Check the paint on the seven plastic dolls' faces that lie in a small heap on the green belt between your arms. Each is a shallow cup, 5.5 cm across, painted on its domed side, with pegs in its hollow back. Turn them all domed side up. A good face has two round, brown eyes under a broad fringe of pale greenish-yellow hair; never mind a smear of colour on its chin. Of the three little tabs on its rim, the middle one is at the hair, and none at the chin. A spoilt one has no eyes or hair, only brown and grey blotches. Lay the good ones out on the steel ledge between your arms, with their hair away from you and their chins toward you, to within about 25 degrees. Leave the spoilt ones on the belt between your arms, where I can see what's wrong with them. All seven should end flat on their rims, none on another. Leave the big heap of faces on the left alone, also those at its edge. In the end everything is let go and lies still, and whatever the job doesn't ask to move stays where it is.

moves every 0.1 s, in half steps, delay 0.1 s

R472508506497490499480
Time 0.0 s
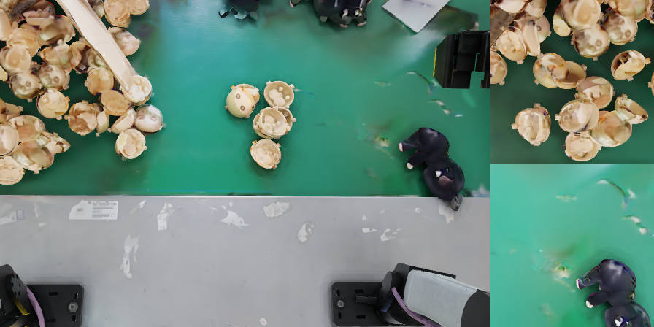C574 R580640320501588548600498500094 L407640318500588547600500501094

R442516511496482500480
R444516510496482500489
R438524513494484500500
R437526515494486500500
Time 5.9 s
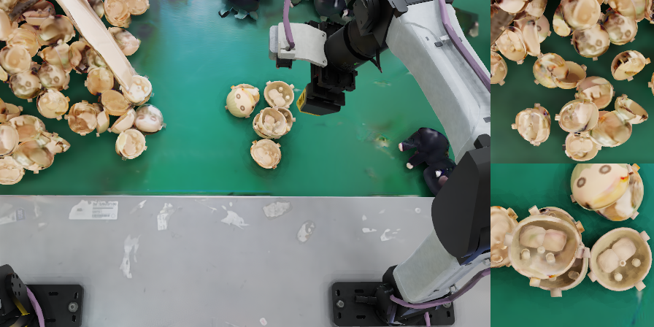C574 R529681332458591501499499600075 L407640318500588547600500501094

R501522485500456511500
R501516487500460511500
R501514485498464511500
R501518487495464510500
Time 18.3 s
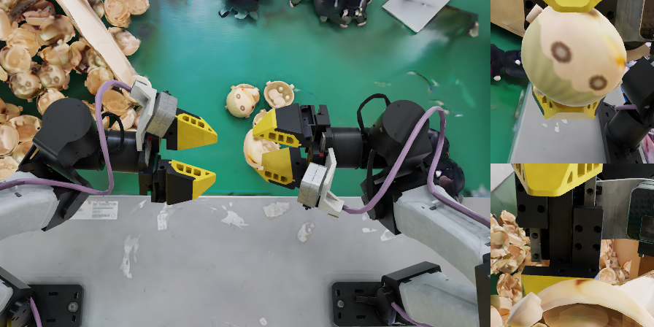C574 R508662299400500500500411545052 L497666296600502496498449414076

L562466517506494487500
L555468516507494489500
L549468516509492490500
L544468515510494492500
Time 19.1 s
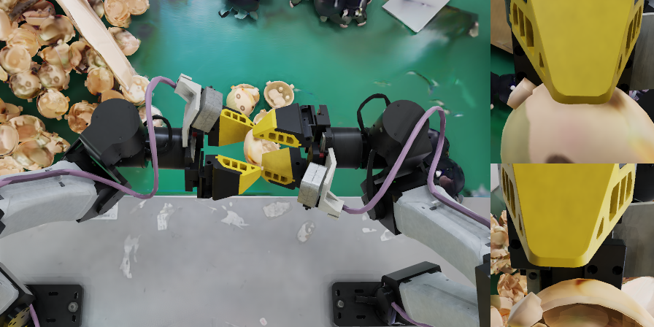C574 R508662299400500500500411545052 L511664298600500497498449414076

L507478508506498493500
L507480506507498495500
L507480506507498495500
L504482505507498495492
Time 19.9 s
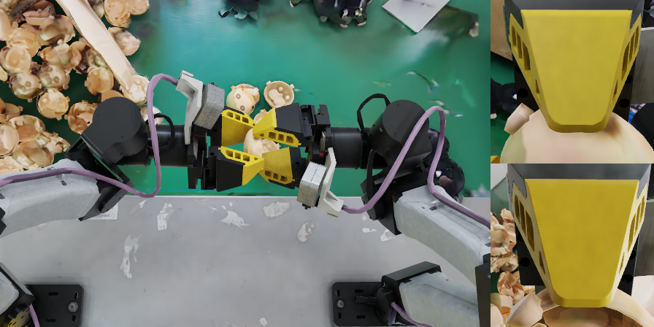C574 R508663299400500500500411546052 L512663299600498498498450413053

L501496502502500499490
R504500499501498502518 L491498499512508508490
R508500499501498502518 L483502496520516520490
R527500498500498500514 L469512486527524531490
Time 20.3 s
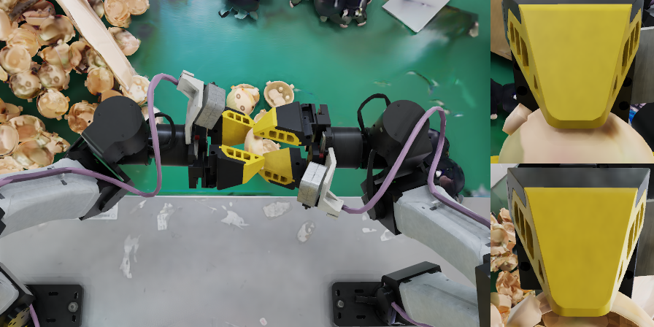C574 R508662299400500500500411545062 L512663299600499497497452412050

R544504498 L453520477529528536490
R547512510487510494506 L442540466526534541490
R536522516477520490506 L439554457523536545490
R523532526470528483500 L434564450520536546490
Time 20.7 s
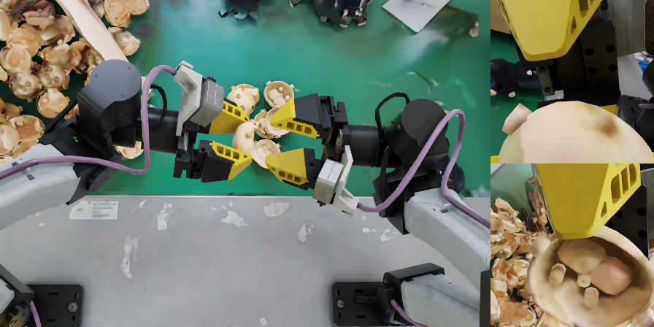C574 R514662301400500504502411545073 L507661299598515490495469405050

R517542539466534477500 L429566443520538546490
R513548553465536470500 L426562440519538544490
R514548561466538466500 L425556438518538542490
R516550558468536461500 L425556436518536542490
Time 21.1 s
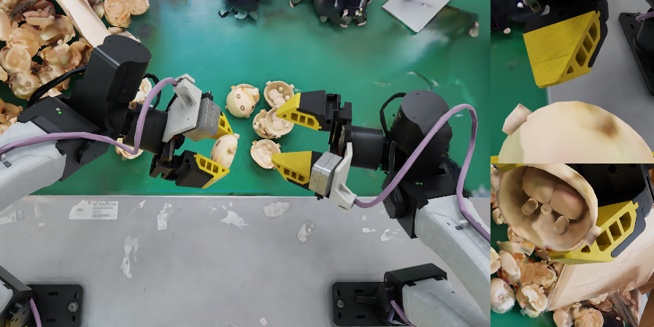C574 R516666305402511518500417556075 L500668296591537480486482403050

R515552552469534456500 L424560439517534545490
R516552549470528454500 L423560444518534547490
R513554546471524451500 L423558448518532547490
R514558544469520447500 L424556452517532545490
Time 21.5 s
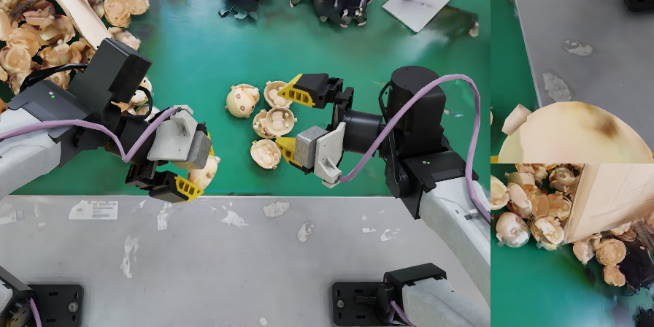C574 R518670314410532530495425566075 L491674291578557475473494404050

R515558539471518447500 L425558449517532545490
R517556539475514445500 L428554450519532544490
R519556538474512443500 L430550451519532544490
R518554536476508443500 L430548451521530543490
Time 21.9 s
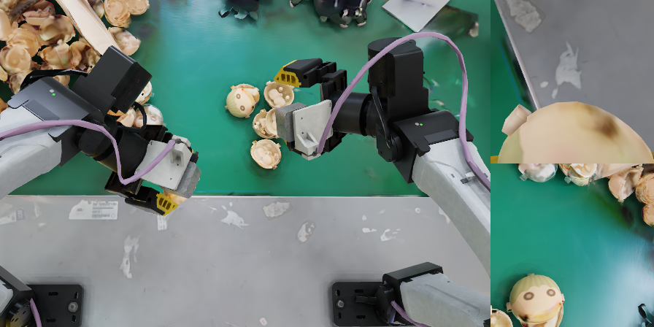C574 R519676321424557532484436575075 L483682288561575475461500408050

R518550536476504443500 L428546450521530543490
R518550532476500443500 L425550449519528544490
R520550531476498443500 L423554450518528547490
R521552528476496443500 L424560452518526547490
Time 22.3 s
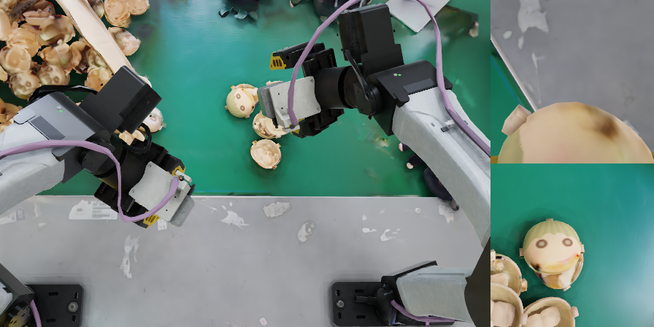C574 R520682329443577527470449581075 L477687285543588481447508415050

R521552526476492443500 L425560455520526548490
R519540512482494458500 L439542463512518536490
R517536506483492461500 L446538471510516533490
R518532504482492464500 L450536474509514531490
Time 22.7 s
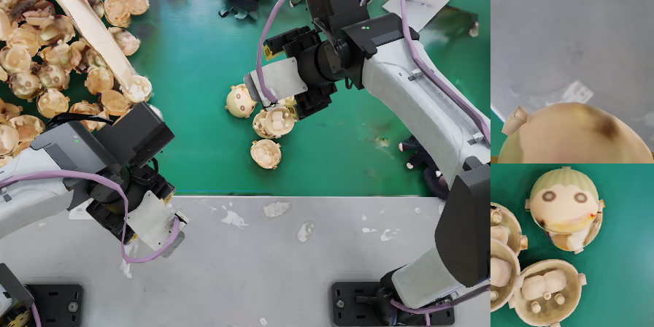C574 R522687335462590520458464584075 L470695281524596488435507424050

R511530511483490466500 L448542470509514531490
R508528505486492473500 L457532471505510524490
R511526496485492476500 L462528478504508522490
R509522496486492480500 L467524480503508518490
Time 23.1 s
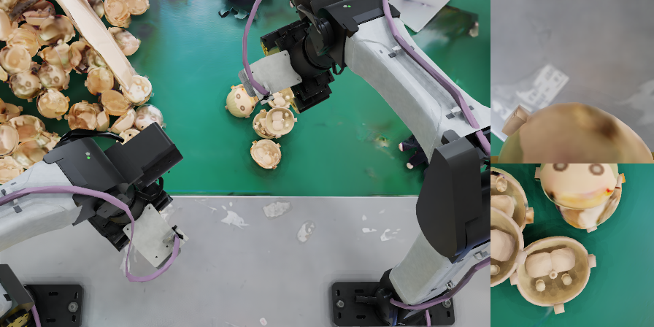C574 R523690338474595515452474584075 L467699280513599495430506429050

R505522502488492479500 L466526477501508521490
R505524502488492481500 L465530475500506522490
R506524500486492480500 L463530475498506522490
R506524500487492482500 L463534475498506522490
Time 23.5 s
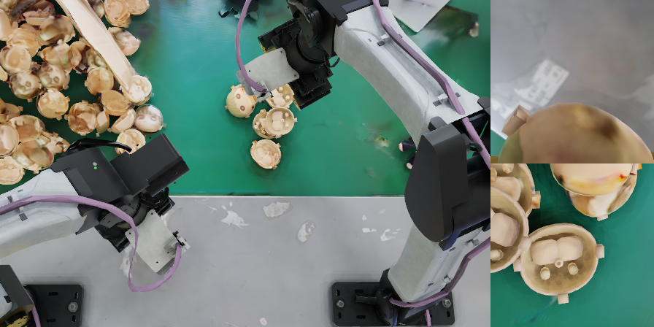C574 R524692339482598511448480583075 L467701280509600501426507433050

R504520499487492483500 L463530475497504520490
R503518492489494487500 L465524475494502517490
R502516489490494491500 L466518477491500516490
R502514489491496493500 L466516477490498514490
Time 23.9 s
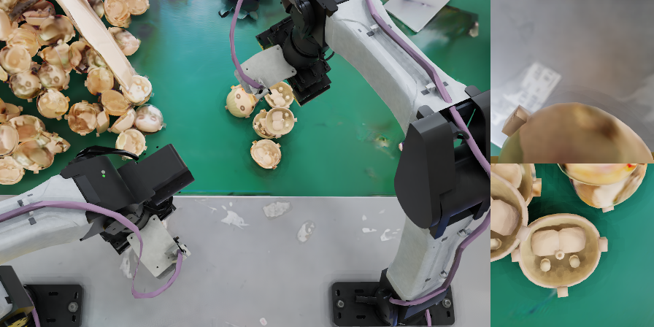C574 R524693341487599509445485582075 L467703280506600504424507435050

R500514489492496495500 L467516474490498514490
R498514490492496495500 L467514474490498512490
R499512492492496497500 L470512477490498512490
R500508496 L476506481491498510490
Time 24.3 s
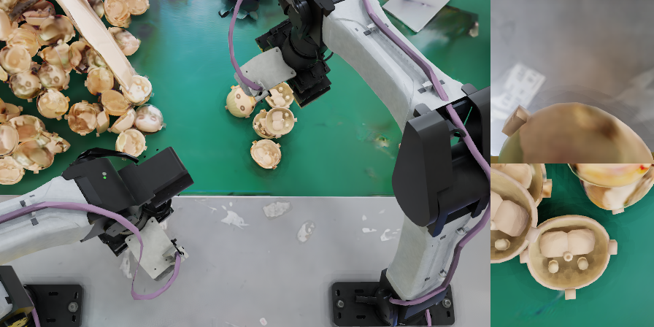C574 R524694340489599507444488582075 L465704279503600503424504436050

L487502488494498507490
L493502492
L496502495
hold
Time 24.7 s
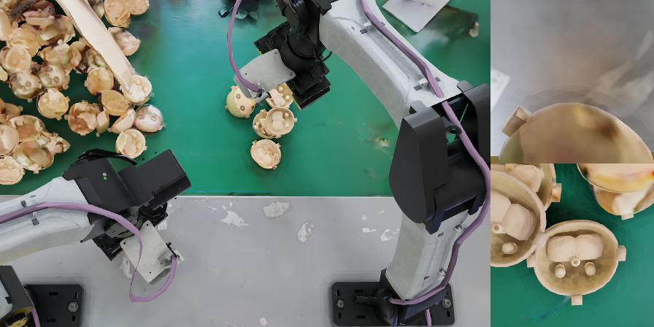C574 R524695339489599505443490582075 L462705278499600501424500435050

hold
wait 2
R501522508498490494500 L502518499
R504544516496478489500 L502534499
R506564517496468482500 L504538500
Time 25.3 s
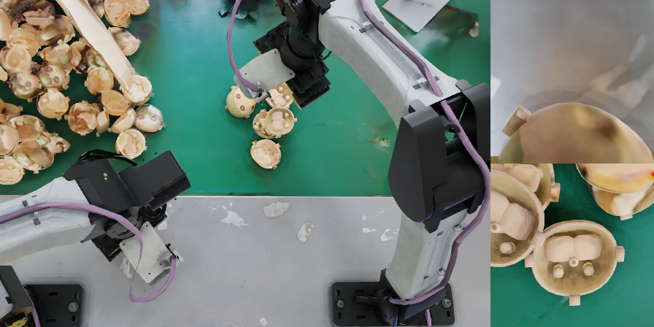C574 R524696340490599504441491580075 L462706277498600499424498435050

R509572514494462479500 L511530507502500495490
R508564510499472485500 L517516511505500492490
R502556510503482492500 L517512511505500492490
R498550507505490496500 L514506510503500492490
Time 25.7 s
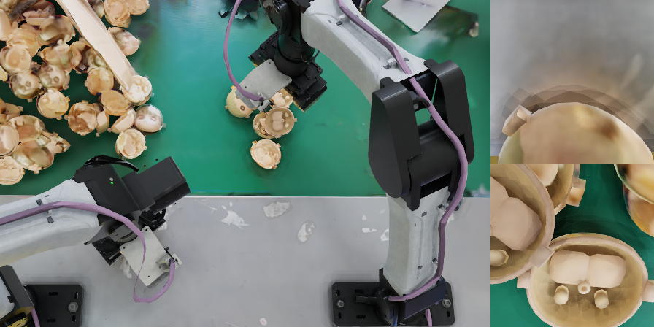C574 R526707341498600498430500572075 L461711276497600498424497435050

R499556503503494497500 L512502508502500495490
R499554498 L511494507502500495520
R499548496 L511492507502500495520
R499532496 L509474507503500497514
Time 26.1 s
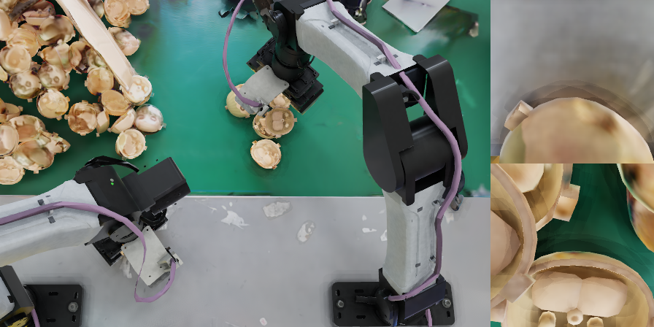C574 R526714342499600499428499570075 L461712276498600499424498435062

R499520498 L509458507
R500516496 L511442507
R502514493 L512430510504500494500
R503514490 L513432506494492485507
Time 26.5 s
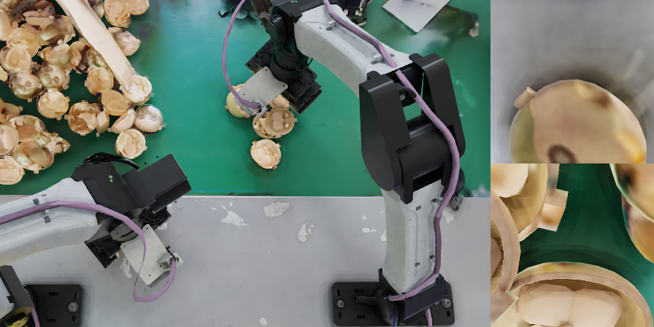C574 R525715343498600501428498570075 L462708277498600498424497435069

R502512489 L511438502485482478507
R503510490 L515442499476476471500
R500506496 L522442500473472468500
R501504497500500500464 L530442501471472464500
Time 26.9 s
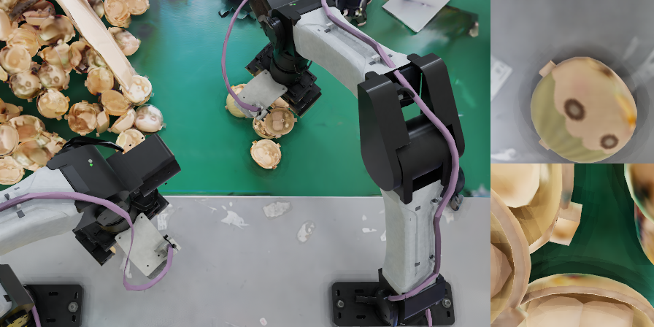C574 R525716342499600500428499569075 L462700277506599491431498428075

R501504497500500500464 L535440502473472461500
R501502497500500500481 L537440503473472461500
R501498497500500500488 L541438506472472459500
R501480497500500500488 L542438510472470459500
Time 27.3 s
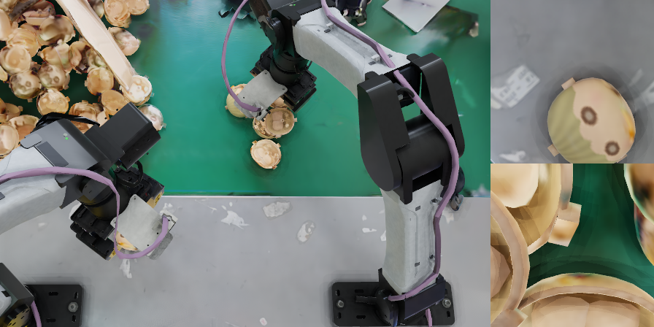C574 R525716342499600500428499569052 L465695277523595479443496418075

R501460497500500500488 L542440510472470459500
R500450496502502506490 L537448507477476466500
R499444498504504509490 L533456507483482472500
R497440503509506514490 L529462508487488477500
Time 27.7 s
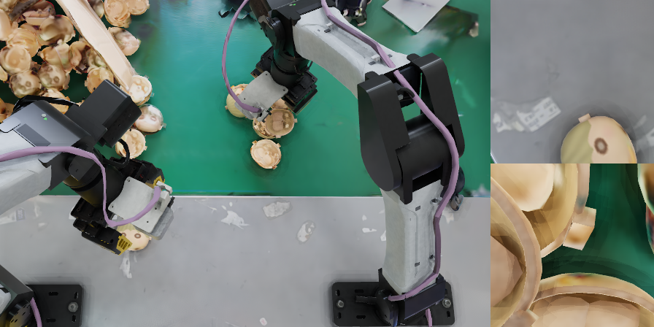C574 R526716341500600499428501569052 L469689278540587471455492411075

R495436504510508515490 L523468510490490480500
R494438502511510517490 L521470511493490481500
R494442507510510520490 L519472512494490483500
R494446507510512520490 L519472512494490483500
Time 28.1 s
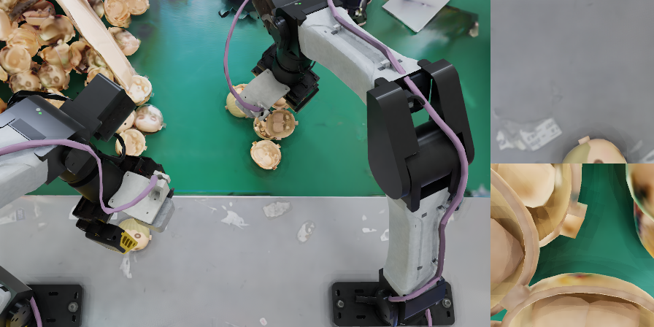C574 R525712340496600501428497569052 L471687278547582468459489410075

R495452510509510518490 L516474513497494486500
R496458512509510514490 L516478513500496489500
R496462512509508512490 L514480514503498490500
R497464510508508510490 L511482513503498490500
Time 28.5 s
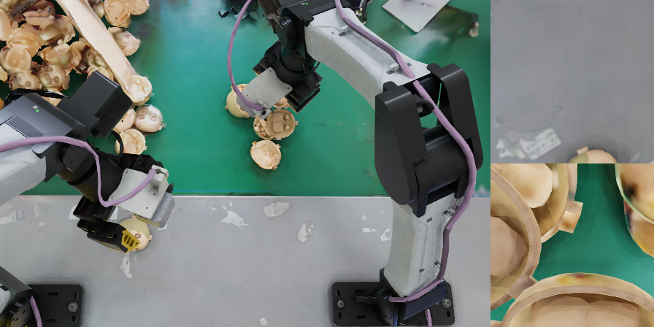C574 R525710340493600502429493571052 L471686278550580467461487409075

R497462510508506510490 L511482513503498492500
R498462511508506510490 L511482513503498492500
R498466511507506508490 L511484511503500492500
R498478507504504505490 L507490508
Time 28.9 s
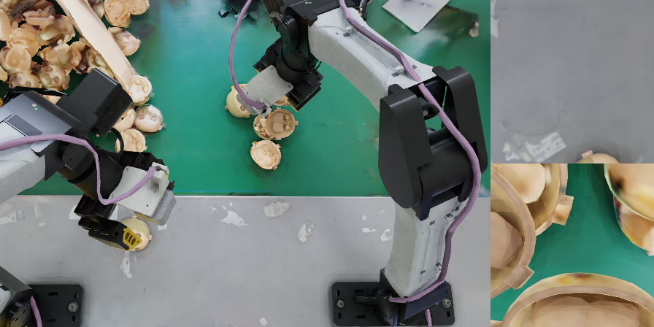C574 R525707341490599504431490571052 L472684279552579467461488409075

R497492503 L504496505
hold
hold
hold
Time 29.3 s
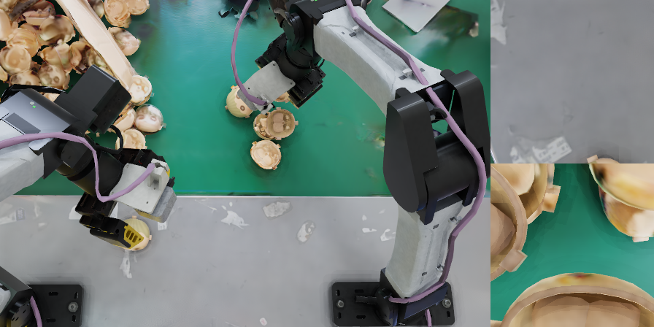C574 R525705341489599506432488572052 L473684279554578468461489408075

R493484492505506513490 L509490507492492490500
R489468483512512525490 L519480510485482482500
R484456470517516539490 L526470514476474475500
R482448468520518546490 L531466514472470470500
R475450473521518550490 L532464516466470468500
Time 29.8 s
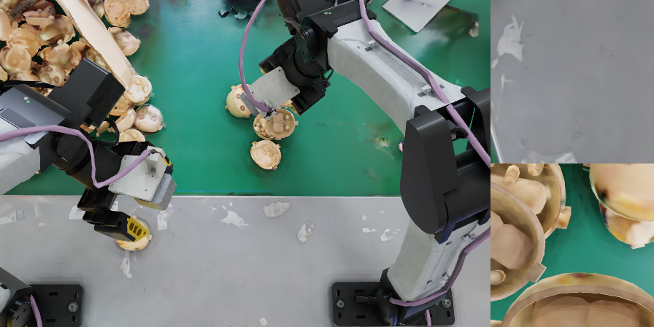C574 R524701337478597510438478575052 L475681282563571468468486406075

R469458475519516551490 L532466516465470468500
R467460474517514551490 L530470512462470467500
R467458474516512554490 L528472513462470467500
R467454474517510556490 L526472514462468467500
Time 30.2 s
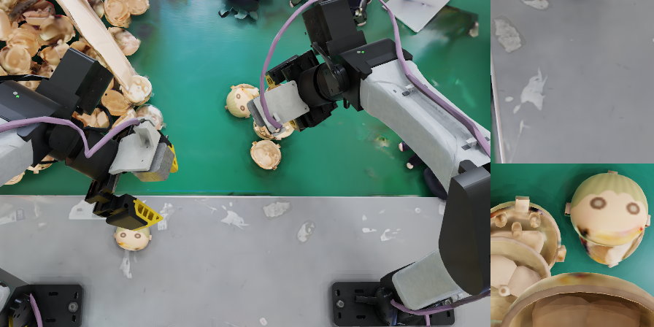C574 R522694330458589520452460578052 L479675285578555469480475405075

R467452474517506558490 L529464519466468466500
R464450473517504558490 L529458521468468465500
R464448473517500558490 L529454525470468464500
R464446473518496559490 L527454532469468463500
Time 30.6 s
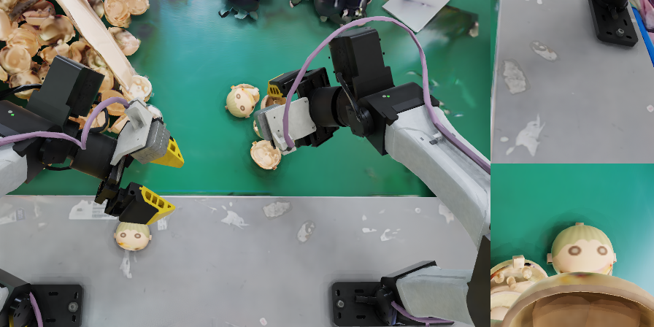C574 R519688323439574528468444577052 L483672287589538475491460409075

R466444472518494559490 L527454537469468463500
R467442470518490559490 L526450541471468462500
R468440467517486558490 L526444546475468462500
R468436467519482557490 L525440548479468461500
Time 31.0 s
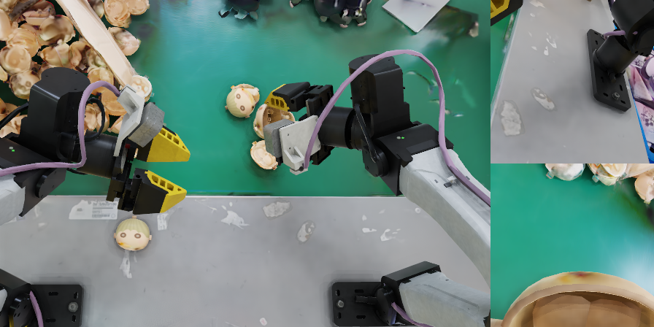C574 R516682316421553531484434573052 L486670291597521485499444417075

R470436464519478555490 L521444550479466461500
R470436460520474552490 L513456540486470469500
R474434459522470552490 L507458525496478478500
R476434458524468547490 L505458513506486483500
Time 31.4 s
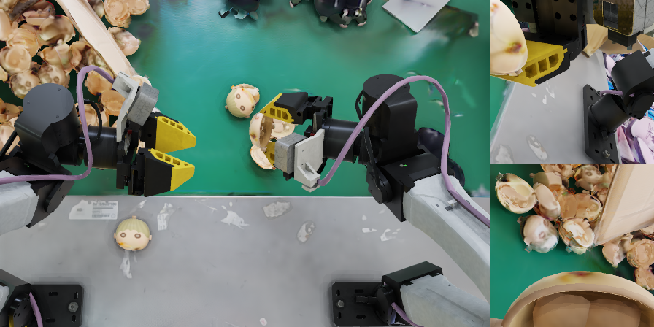C574 R512676310408531525495428569052 L488667297600507495501433426075

R481440462524468540490 L503472507508490488500
R484450468520472531490 L504484505506492493500
R491468476514480520490 L503492503505492496500
R494476479512484515490 L501496504503492497500
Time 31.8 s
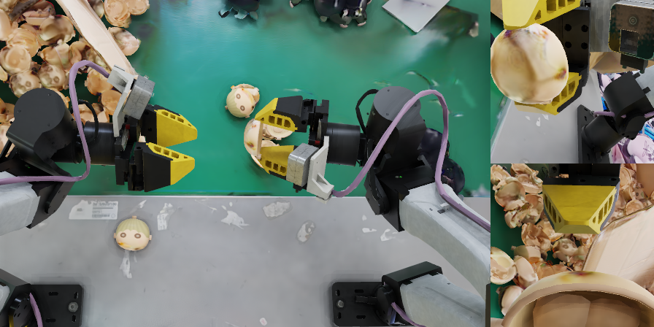C574 R509668305402511514500422563052 L489663298600502498499434425075

R495484481509484514490 L499498503503494497500
R495490481509486512490
R495494481506486511490
R495490481508486510490
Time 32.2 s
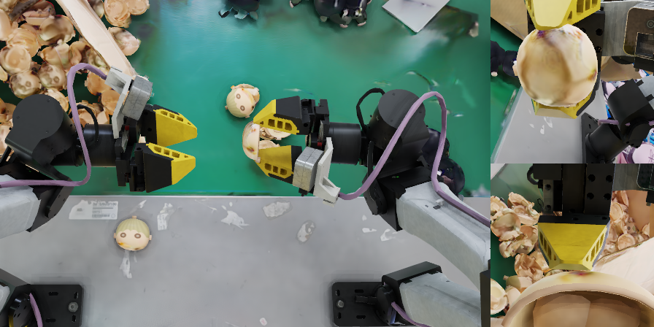C574 R508665303400504506500420560052 L489663299600500501501435424075

R495490481508486510490
R496496484507490506490
R498500488504494505490
R498504494
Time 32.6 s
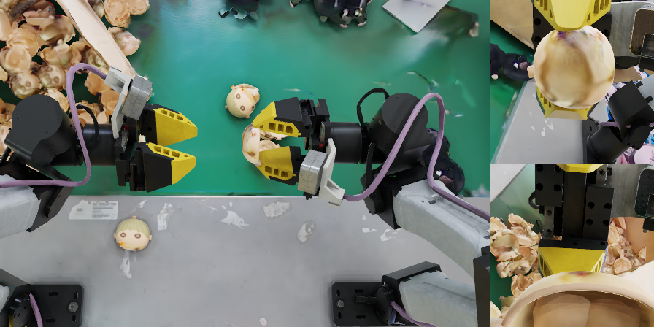C574 R508662301400500500500418557052 L489662299600500501501435424075

R499508496
R499510498
R499510498
R499510498
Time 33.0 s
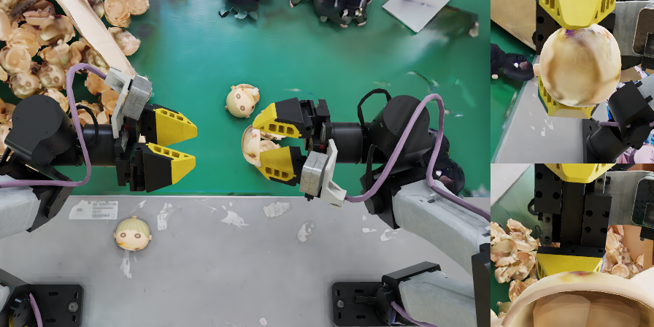C574 R508662300400499499500417556052 L489662299600500501501435424075

R498506501
hold
hold
hold
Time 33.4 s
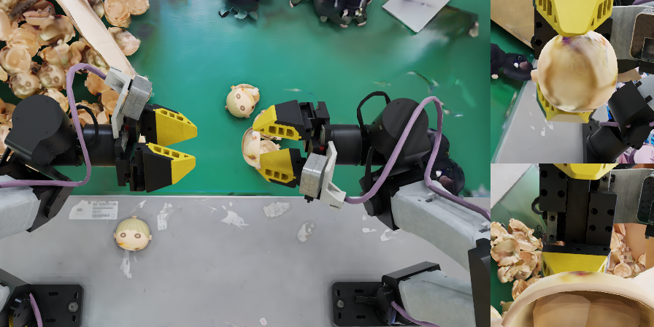C574 R508663300400499499500417556052 L489662299600500501501435424075

hold
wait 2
L530500501497502499500
L561500503496502495500
L558496506
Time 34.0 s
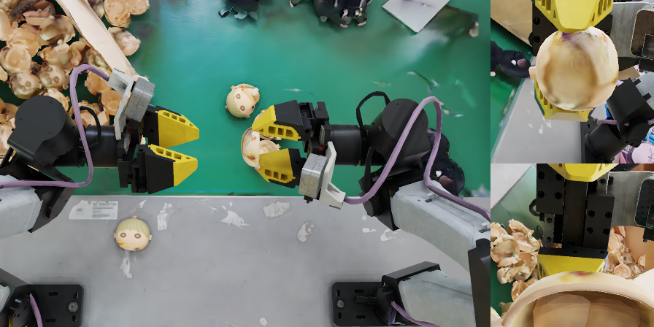C574 R508663300400499499500417556052 L491664298600501499500433425075

L565478518501496491500
L569462525505494485500
L560462524505496485500
L555470520504496488500
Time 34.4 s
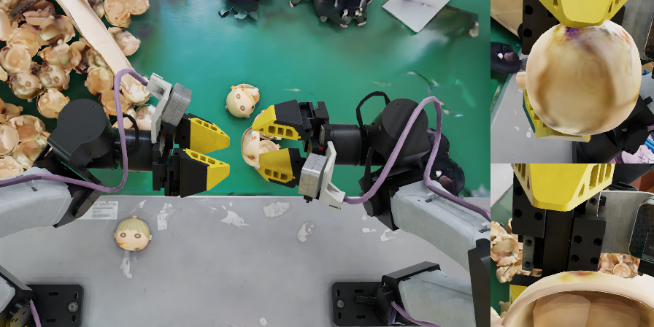C574 R508663300400499499501417556052 L502666297600500495497431428075

L546468519505494490500
L543466518507492491500
L538470516506494493500
L523476517504494494500
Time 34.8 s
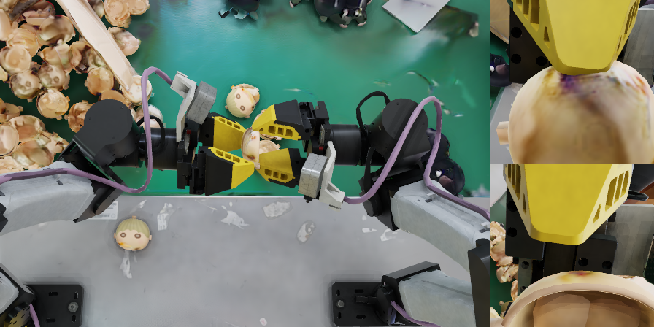C574 R508663300400499499500417556052 L509665297600498496496431428075

L515482518502494495500
L508488516503494497500
L507486512
L504484511
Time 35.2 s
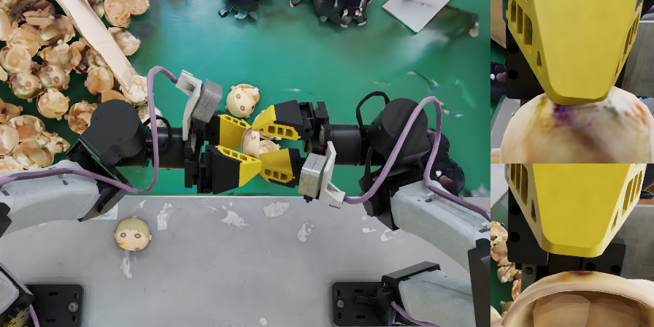C574 R508663300400499499500418557052 L511664298600498497496431427075

L504484511
L504486509503498497495
L502490506501500497495
L501496504499500498466
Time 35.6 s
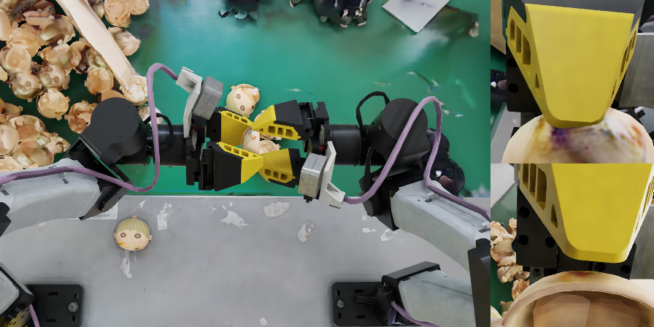C574 R508663300400499499500418557052 L511663299600497498496432426072

L501498502500500500468
L501500502500500500483
L501498502500500500491
R504500500502500499519 L496506500504490511492
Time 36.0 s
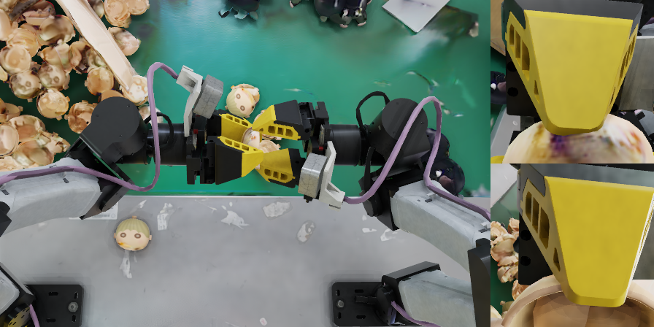C574 R508663300400499499500418557052 L511662299600497498496432426048

R508500499502500499519 L490512497508480522492
R527498498502500499514 L486526508513472534490
R546498498 L480538514516472541490
R545506500495512493506 L478566532514472548490
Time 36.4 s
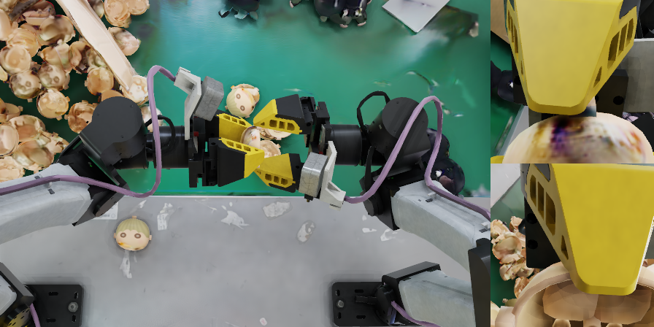C574 R509664301400500501501418558069 L511662299600504506507436424048

R532514499488520485506 L478582543512474555490
R517524500484526474500 L477578547515478556490
R512538510478530465500 L473568549517484556490
R508550521477530455500 L471566547515490556490
